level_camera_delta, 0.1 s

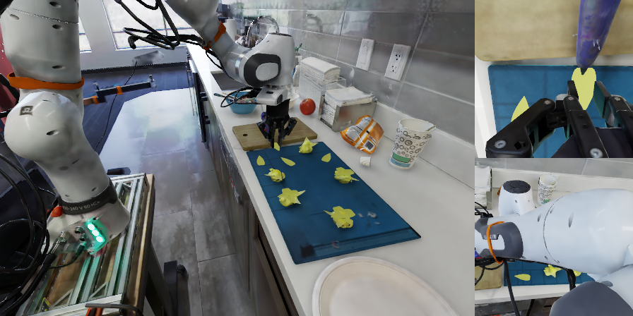R 121 416 718, 2 100 1, 98 -2 19, 24. Camera 451, -2 55 83, 100 4 0

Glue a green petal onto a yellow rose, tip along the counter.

R498500499500500500476
